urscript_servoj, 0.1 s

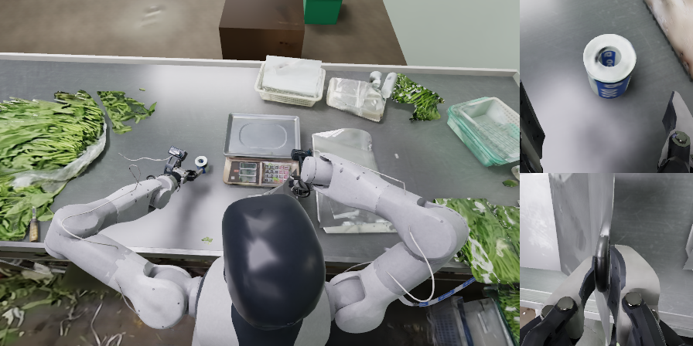R joints -112 67 122 -114 85 33 36, 394 -123 186, 28 17 -95, 1 -99 -17, 8. L joints -34 -31 71 -104 -15 2 15, 542 309 95, 81 -36 -47, -40 -92 0, 99. Camera -85 6 1100, 51 1 -86, 2 -100 0
servoj([-1.9608, 1.1679, 2.1255, -1.9890, 1.4880, 0.5813, 0.6300]) # right
rq_move(238) # right
servoj([-0.5926, -0.5366, 1.2462, -1.8117, -0.2549, 0.0352, 0.2629]) # left
rq_move(55) # left

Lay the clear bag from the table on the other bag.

servoj([-1.8829, 1.0434, 1.9629, -1.9909, 1.3168, 0.4874, 0.7417]) # right
rq_move(255) # right
rq_move(52) # left
